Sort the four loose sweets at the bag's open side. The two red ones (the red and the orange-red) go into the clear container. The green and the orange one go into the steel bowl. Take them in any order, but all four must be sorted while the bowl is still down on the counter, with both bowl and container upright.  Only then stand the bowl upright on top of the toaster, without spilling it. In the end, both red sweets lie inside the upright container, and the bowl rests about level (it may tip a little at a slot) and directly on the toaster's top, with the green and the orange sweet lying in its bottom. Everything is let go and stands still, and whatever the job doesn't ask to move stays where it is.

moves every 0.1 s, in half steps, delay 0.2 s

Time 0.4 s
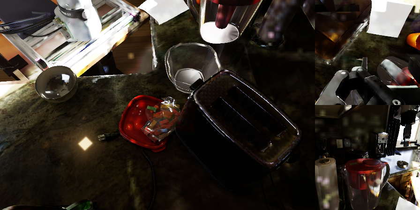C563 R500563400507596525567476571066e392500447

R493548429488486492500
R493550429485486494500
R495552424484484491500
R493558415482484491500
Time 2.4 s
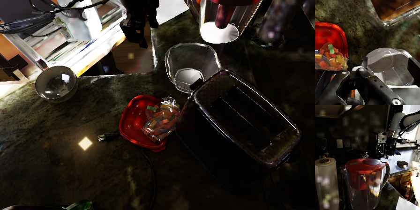C563 R495600351520598500536493593066e405493433

R491548429483484493500
R495550430488488497500
R500552429492492498500
R503552426497496497500
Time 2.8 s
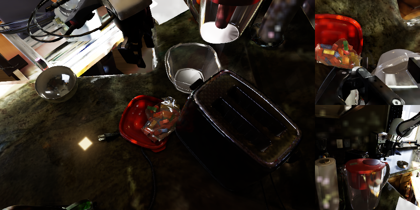C563 R493608341522597495530499596066e411492426

R506544429
R508538429
R509532434
R509528440
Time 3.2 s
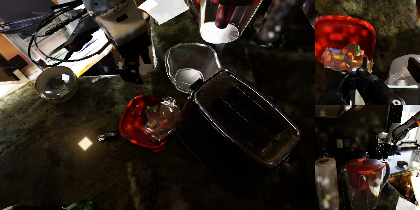C563 R491615333523597495529498596066e417491419

R509524446
R508520452
R508514459
R509512463
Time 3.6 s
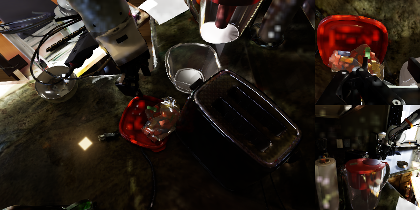C563 R491619327523597495529498596066e423491414

R508508465
R508508467494498498500
R508508467494498498500
R506506471
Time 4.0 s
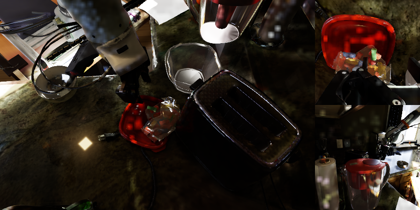C563 R491621324522597495528498596066e427492411

R507502475
R508498479
R509496482
R509496484
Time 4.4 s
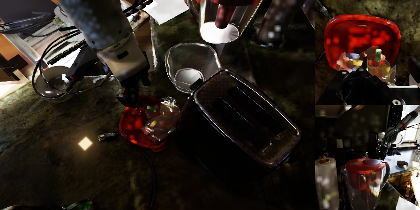C563 R491623323522597495528498596066e429492410

R506496487
R503498490
R501500496
hold
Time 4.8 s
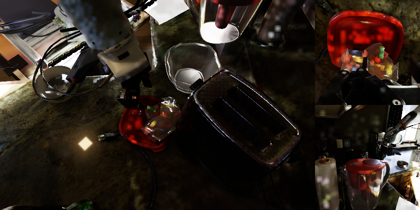C563 R492622321523597493528500596066e430492409

hold
hold
hold
R504510499505500512462
R509522498507502525462
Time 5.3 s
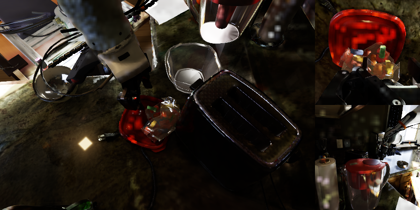C563 R492622320523597493528500596066e431493409

R511536499511502532465
R513544499512504537474
R509536498511504528483
R501534496507504519492
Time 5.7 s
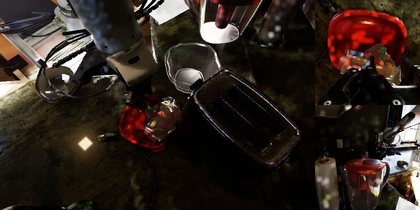C563 R494625320514599496527500596036e435494407

R496530499505504512500
R491526502504504509500
R495522503505504506500
R498520501503504505500
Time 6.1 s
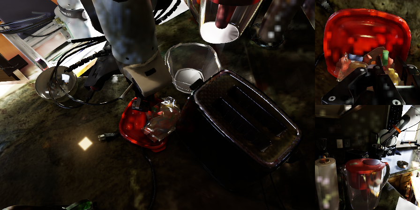C563 R494631320507600497527501596028e441496404

R499520502
R501520502
R502516501
R502512501
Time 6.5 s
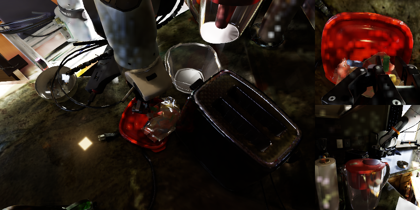C563 R494634320505600498527500596028e443496402

R502508499
R502504501
hold
hold
